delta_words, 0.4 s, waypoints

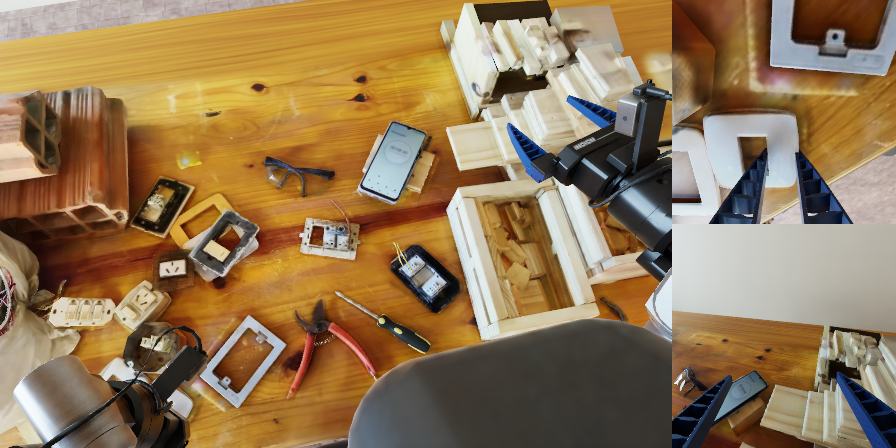R 291 516 376, -44 27 86, 89 2 46, 101. L -264 770 -22, 0 100 0, 86 0 -51, 25. Camera 783, 0 92 38, 100 0 0

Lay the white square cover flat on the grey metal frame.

L right 15 up 50 away 8 cw 1 close 25
